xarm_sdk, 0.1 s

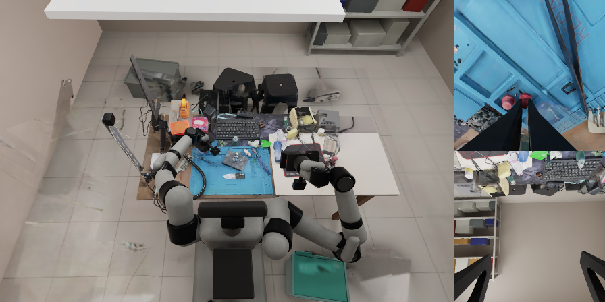R 274 -253 421, 78 -1 -62, 1 100 -1, 89. L 532 132 22, 0 0 -100, -71 70 0, 6. Camera -186 15 1228, 51 -1 -86, -1 -100 0
right.set_servo_cartesian([273.7, -253.2, 421.4, -179.3, 51.6, -180.0])
right.set_gripper_position(840)
left.set_servo_cartesian([531.7, 131.7, 21.7, 179.8, -0.2, -134.6])
left.set_gripper_position(57)

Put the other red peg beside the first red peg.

left.set_servo_cartesian([531.8, 131.4, 21.5, 179.9, -0.2, -134.7])
left.set_gripper_position(153)
